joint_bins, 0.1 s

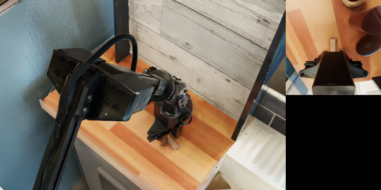R joints 8 40 11 1 40 -70, 346 46 13, -1 0 -100, 98 -22 -1, 26. Camera 38 -166 672, 43 40 -81, 68 -74 0

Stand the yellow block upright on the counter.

128 122 128 127 134 128 121
